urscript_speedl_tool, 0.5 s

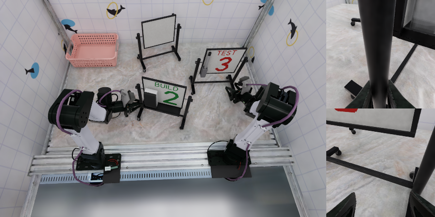R 383 803 579, -44 28 85, 89 2 46, 59. L -102 804 471, 91 25 32, 33 0 -94, 16. Camera 881, 1 88 48, 100 -2 0

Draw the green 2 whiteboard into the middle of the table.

speedl(in_tool([-0.001, -0.001, 0.000, 0.01, 0.00, 0.00]), a=5) # right
rq_move(95) # right
speedl(in_tool([0.009, -0.099, 0.026, 0.19, 0.00, -0.06]), a=5) # left
rq_move(255) # left
